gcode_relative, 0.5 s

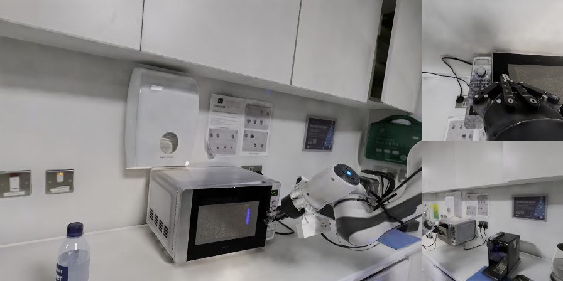R 456 342 130, 72 5 -69, -6 100 1, 0. Camera -150 950 469, 87 -49 -9, -48 -87 10

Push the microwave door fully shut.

G91 G1 X13.5 Y0.7 Z0.2 A0.2 B0.0 C-0.4 S0.0
